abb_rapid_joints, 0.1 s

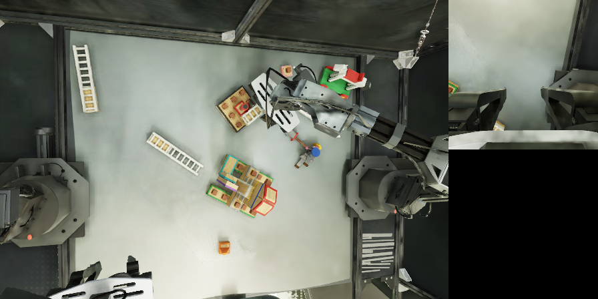R joints -31 29 -3 -1 67 111, 230 -66 35, -2 -3 -100, 76 64 -3, 36. L joints -29 -28 34 0 85 59, -91 282 196, -4 -1 -100, -9 100 -1, 47. Camera 144 198 711, -3 -24 -97, 1 -97 24
T_ROB_R: MoveAbsJ [-30.6,29.0,-3.1,-1.1,66.5,111.2], vmax, fine, tool0;
T_ROB_R: g_MoveTo 35.9;
T_ROB_L: MoveAbsJ [-28.6,-27.9,33.6,-0.3,84.5,58.9], vmax, fine, tool0;
T_ROB_L: g_MoveTo 46.7;

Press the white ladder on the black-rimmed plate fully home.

T_ROB_R: MoveAbsJ [-30.4,27.3,-5.0,-1.1,69.6,111.4], vmax, fine, tool0;
T_ROB_R: g_MoveTo 35.3;
T_ROB_L: MoveAbsJ [-15.9,-22.1,30.4,0.4,81.7,56.6], vmax, fine, tool0;
T_ROB_L: g_MoveTo 53.9;
